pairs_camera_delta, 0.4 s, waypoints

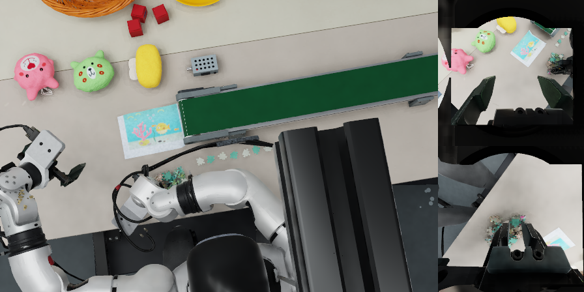R -150 108 1217, -4 7 100, -79 -62 2, 20. L -306 15 1097, 41 -36 84, 77 63 -11, 76. Camera 1240, 0 -16 -99

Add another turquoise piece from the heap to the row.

R: position x=+36 y=-14 z=-14 rotation rx=-0.6 ry=+0.1 rz=+0.1 grip=-3 | L: position x=+0 y=+0 z=+0 rotation rx=-0.1 ry=+0.0 rz=-0.1 grip=-1
